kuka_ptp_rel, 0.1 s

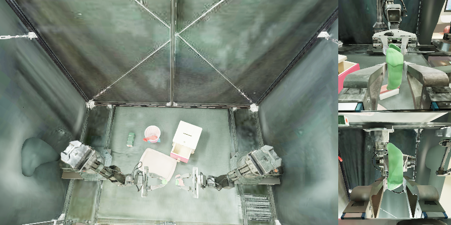R joints 27 10 55 30 -68 -13, -109 -39 172, 0 100 -1, -100 0 0, 29. L joints -28 10 55 -31 -68 13, -109 38 177, 1 -100 -2, -100 -1 1, 26. Camera -221 -1 1237, 44 1 -90, 3 -100 0

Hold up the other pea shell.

R: PTP_REL {A1 -0.03, A2 0.15, A3 0.00, A4 -0.03, A5 -0.23, A6 -0.16}
R: GRIP(12.4)
L: PTP_REL {A1 -0.05, A2 -0.02, A3 0.00, A4 -0.08, A5 0.01, A6 0.05}
L: GRIP(12.7)
